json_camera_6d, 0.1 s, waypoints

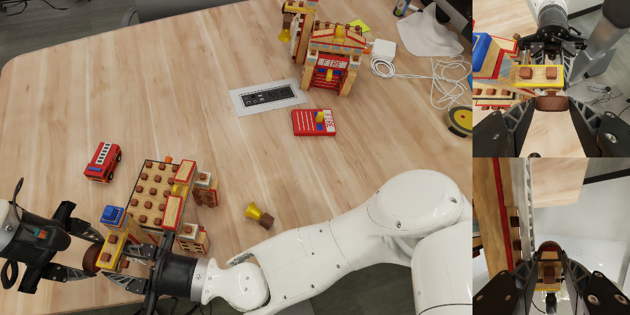R -228 193 545, -98 -15 9, -18 84 -51, 31. L -267 187 548, 49 51 70, -18 85 -50, 51. Camera 744, 0 -51 -86
{"right": {"position": [-0.228, 0.193, 0.545], "rotation": [-0.002, 0.514, 0.858, -0.177, 0.844, -0.506], "gripper": 0.031}, "left": {"position": [-0.267, 0.187, 0.548], "rotation": [0.851, -0.120, -0.512, -0.180, 0.849, -0.497], "gripper": 0.051}}

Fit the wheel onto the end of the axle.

{"right": {"position": [-0.228, 0.194, 0.545], "rotation": [0.000, 0.520, 0.854, -0.182, 0.840, -0.511], "gripper": 0.000}, "left": {"position": [-0.265, 0.187, 0.547], "rotation": [0.851, -0.119, -0.511, -0.179, 0.850, -0.495], "gripper": 0.011}}
